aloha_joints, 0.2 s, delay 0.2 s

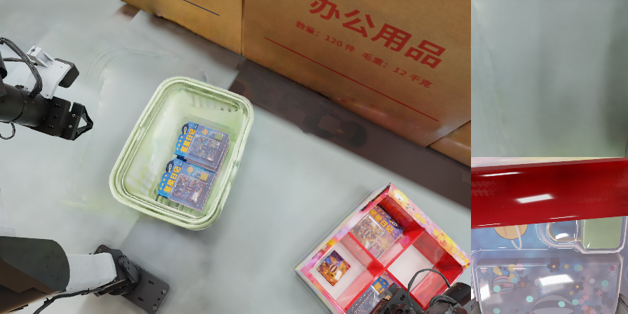R joints -31 88 54 -59 -5 78, 209 -309 70, 0 9 -100, -95 32 3, 67. L joints 51 89 91 -78 13 39, 229 422 237, 32 5 -94, 18 -98 1, 82. Camera 147 -5 783, 30 16 -94, 48 -87 0
[0.887, 1.550, 1.591, -1.361, 0.221, 0.677, 0.83, -0.534, 1.529, 0.940, -1.029, -0.082, 1.361, 0.68]

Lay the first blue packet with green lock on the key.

[0.887, 1.550, 1.591, -1.361, 0.221, 0.677, 0.84, -0.455, 1.622, 0.981, -1.039, 0.034, 1.462, 0.57]
